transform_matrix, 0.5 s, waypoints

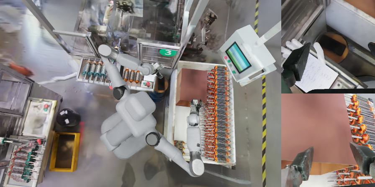R 545 -176 904, 68 36 -64, 71 -55 44, 61. L 424 223 945, 55 -7 -83, -14 -99 -1, 88. Camera -67 -144 2437, 14 20 -97, 82 -57 0
right matrix: 0.190 0.707 0.681 0.545 0.752 -0.551 0.362 -0.176 0.631 0.444 -0.636 0.904; gripper: 0.061
left matrix: 0.822 -0.136 0.553 0.424 -0.118 -0.991 -0.068 0.223 0.557 -0.009 -0.830 0.945; gripper: 0.088

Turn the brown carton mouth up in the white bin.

right matrix: -0.150 0.505 0.850 0.515 0.916 -0.251 0.311 -0.182 0.371 0.826 -0.425 0.854; gripper: 0.060
